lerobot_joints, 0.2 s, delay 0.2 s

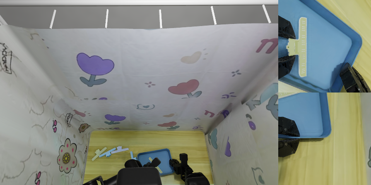R joints 28 -24 3 -101 -27 34 9, 275 -257 23, 51 28 -82, 17 -96 -22, 2. L joints -11 10 -65 -89 32 55 24, 225 -111 15, 27 -33 -91, -77 -64 1, 35. Camera 76 -12 1446, 50 1 -87, 0 -100 -1
{"right_j1.pos": 27.5, "right_j2.pos": -23.8, "right_j3.pos": 2.9, "right_j4.pos": -100.5, "right_j5.pos": -26.8, "right_j6.pos": 33.6, "right_j7.pos": 9.4, "right_grip.pos": 3, "left_j1.pos": -10.9, "left_j2.pos": 10.0, "left_j3.pos": -64.6, "left_j4.pos": -89.1, "left_j5.pos": 31.5, "left_j6.pos": 55.3, "left_j7.pos": 23.7, "left_grip.pos": 37}

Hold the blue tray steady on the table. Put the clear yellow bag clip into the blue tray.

{"right_j1.pos": 27.5, "right_j2.pos": -23.8, "right_j3.pos": 2.9, "right_j4.pos": -100.5, "right_j5.pos": -26.8, "right_j6.pos": 33.6, "right_j7.pos": 9.4, "right_grip.pos": 0, "left_j1.pos": -11.2, "left_j2.pos": 10.2, "left_j3.pos": -64.9, "left_j4.pos": -88.9, "left_j5.pos": 31.7, "left_j6.pos": 55.3, "left_j7.pos": 23.9, "left_grip.pos": 54}
